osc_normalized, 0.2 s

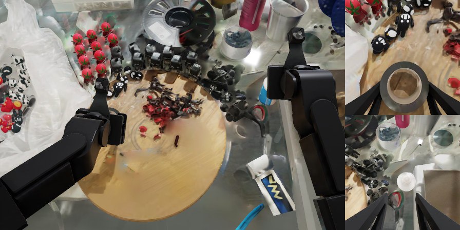R 599 -164 139, 64 8 -77, 9 -100 -3, 41. L 524 222 39, 59 -5 -81, -9 -100 -1, 60. Camera 100 48 820, 50 3 -86, 5 -100 0

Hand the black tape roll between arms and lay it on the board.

[0.001, 0.004, 0.003, 0.000, 0.000, 0.000, 0.16, 0.000, 0.005, -0.018, 0.000, 0.000, 0.000, 0.61]
